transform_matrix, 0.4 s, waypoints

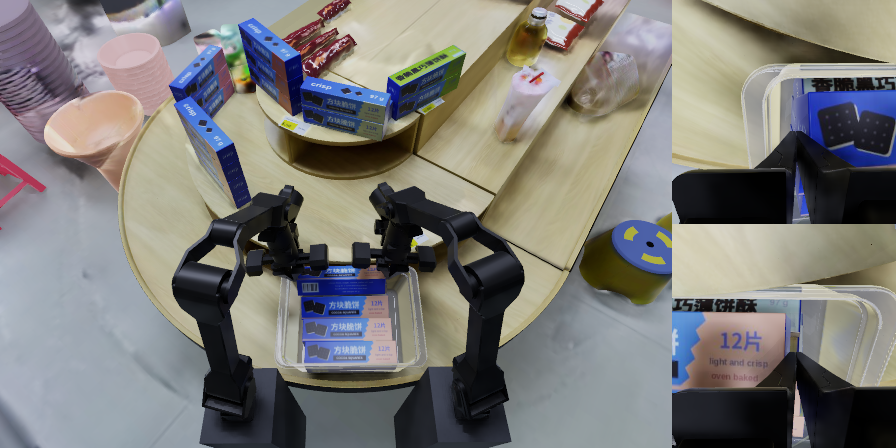R 278 -89 159, -15 10 -98, -2 -99 -10, 0. L 277 134 155, -14 -12 -98, 2 -99 11, 0. Camera -138 16 1009, 55 2 -83, 0 -100 -2
right matrix: 0.988 -0.023 -0.154 0.278 -0.007 -0.995 0.104 -0.089 -0.155 -0.101 -0.983 0.159; gripper: 0.000
left matrix: 0.990 0.024 -0.140 0.277 0.008 -0.993 -0.116 0.134 -0.141 0.114 -0.983 0.155; gripper: 0.000

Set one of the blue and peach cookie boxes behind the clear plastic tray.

right matrix: 0.998 -0.006 -0.068 0.279 0.003 -0.992 0.126 -0.083 -0.068 -0.126 -0.990 0.186
left matrix: 0.999 0.004 -0.048 0.279 -0.003 -0.991 -0.135 0.129 -0.048 0.135 -0.990 0.184
